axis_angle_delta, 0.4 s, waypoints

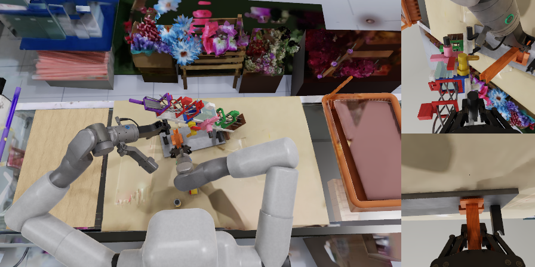R 447 44 61, 68 17 -72, -24 97 0, 19. L 435 73 281, 41 -63 -66, -14 67 -73, 16. Camera 41 -40 1125, 40 -1 -92, -3 -100 -1

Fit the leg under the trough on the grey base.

right position: 0.6 0.2 -0.4; rotation: -0.54 0.56 0.63 0.1; gripper: 0.0
left position: 0.0 0.0 0.0; gripper: 0.0
